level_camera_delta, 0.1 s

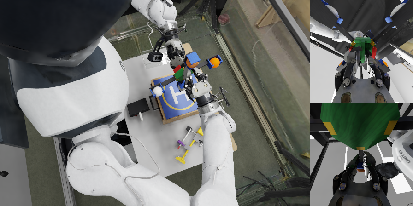R 120 561 290, -44 -25 86, -90 4 -44, 10. L 107 639 327, 30 20 -93, 66 66 35, 10. Camera 1072, 0 96 27, 100 0 0

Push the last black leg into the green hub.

R500509500500500500490 L500500500500500500490
